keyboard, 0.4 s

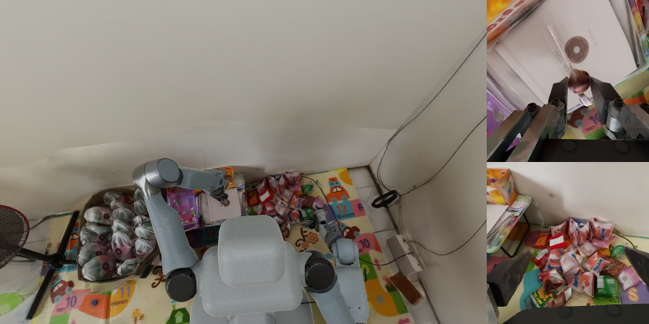R 298 1249 413, -32 57 76, 92 0 39, 101. L -129 1342 495, 7 100 1, 92 -6 -39, 24. Camera 1635, -1 88 48, 100 1 0

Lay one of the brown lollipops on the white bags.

L> d17 f33 w1 x24
